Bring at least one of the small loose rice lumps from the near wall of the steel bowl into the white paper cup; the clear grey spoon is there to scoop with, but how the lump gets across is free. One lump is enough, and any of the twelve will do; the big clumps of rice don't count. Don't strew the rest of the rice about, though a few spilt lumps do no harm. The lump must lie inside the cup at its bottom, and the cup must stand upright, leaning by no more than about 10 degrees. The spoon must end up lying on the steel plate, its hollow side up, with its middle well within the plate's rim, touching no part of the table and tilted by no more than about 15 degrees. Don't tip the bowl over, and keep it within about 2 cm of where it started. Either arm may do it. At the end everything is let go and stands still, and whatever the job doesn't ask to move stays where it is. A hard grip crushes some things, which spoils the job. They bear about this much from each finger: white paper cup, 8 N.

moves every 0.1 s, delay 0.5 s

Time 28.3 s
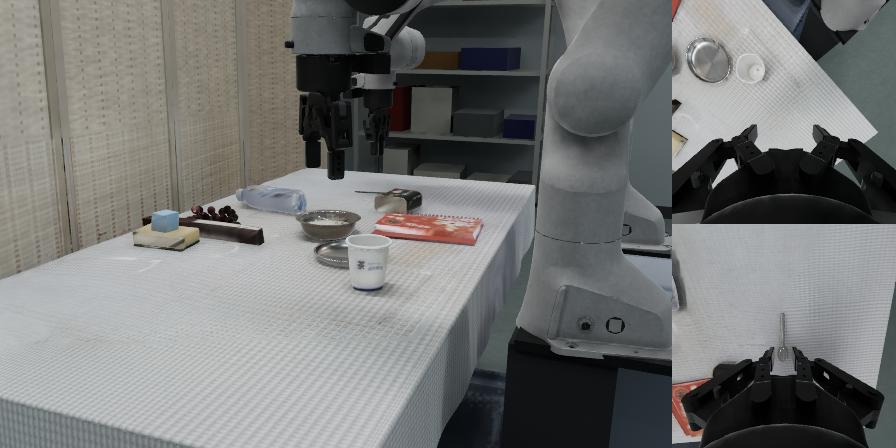C514 R523567697501600500543500590028e590444620 L496542488500600500538500407085e603431467

R501498498
R502499498
R502499498
R502499498
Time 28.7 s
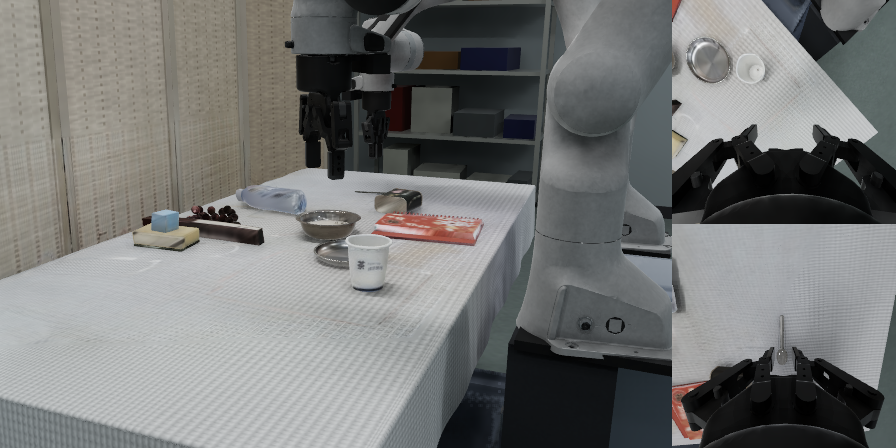C514 R523568698500600500543500590028e589445620 L496542488500600500538500407085e603431467

R502499498
R502499498
R502506498
R502512498
R502527497
R502540497500501500500
R501541499
R500541501
R500536502
R499530502
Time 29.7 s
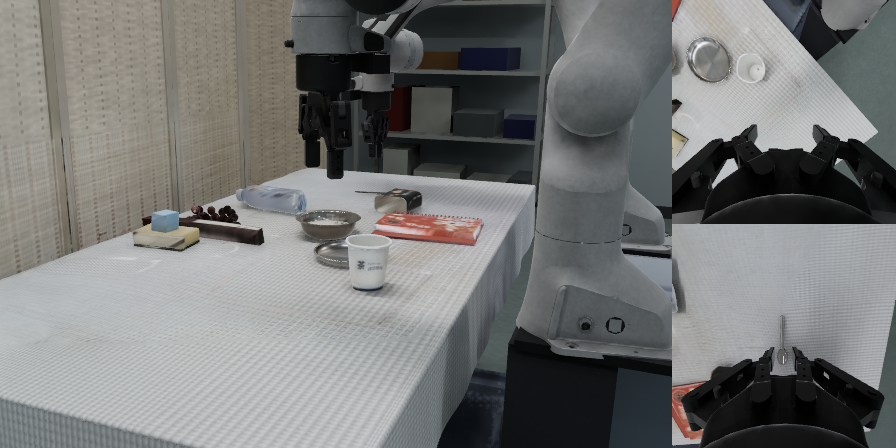C514 R523569697501600499543501590028e588446621 L495542488499600500538500407085e603431467

R498524503
R498520503
R498517504
R497515504
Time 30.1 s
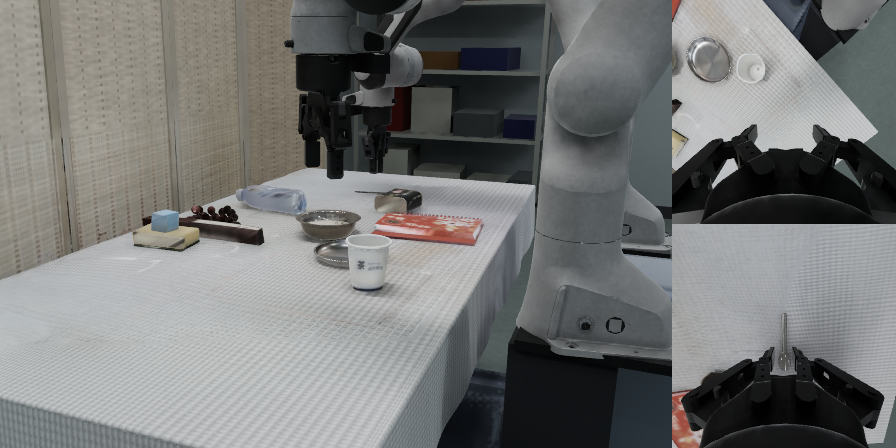C514 R523580696501600498544501590028e585449623 L495542488499600500538500407085e603431467

R497513504
R497512504
R497512504
R497512504
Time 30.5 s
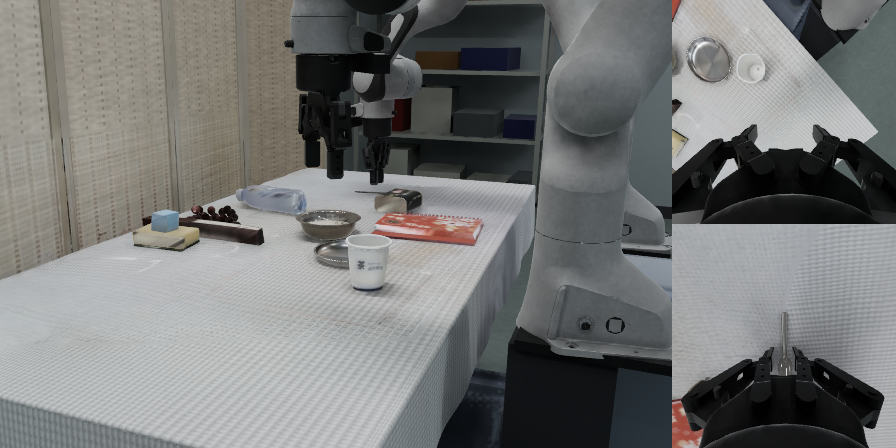C514 R524586695502600498544501590028e583452625 L495542488499600500538500407085e603431467

R497513505
R497511505
R496509505
R496506505
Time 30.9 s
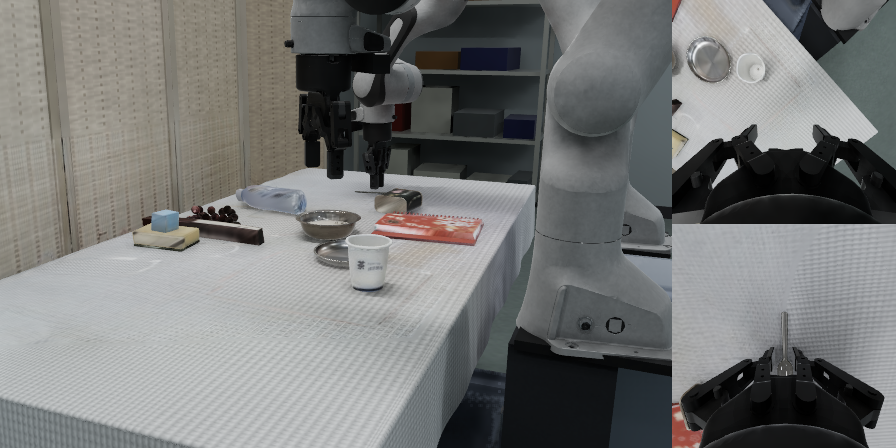C514 R524588695501600498545501590028e582453626 L495542488499600500538500407085e603431467

R496505505
R496504505
R496504505
R496505504
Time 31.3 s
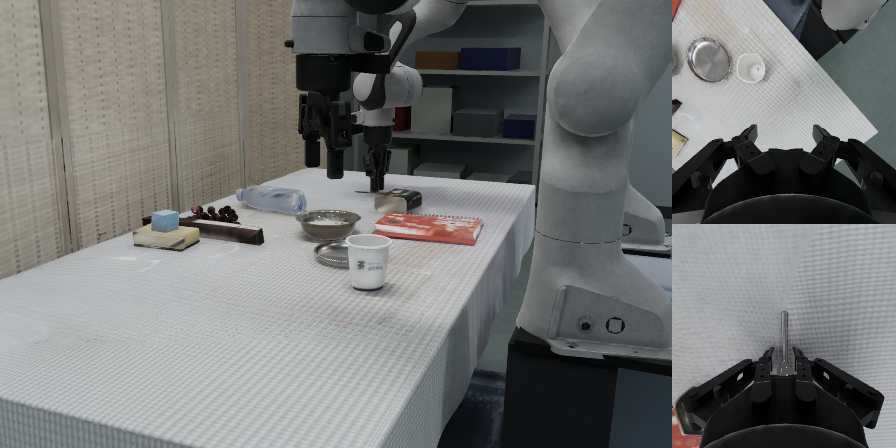C514 R524590695502600498545501590028e581454626 L495542488499600500538500407085e603431467

R497504503
R498503502
R499501502
hold
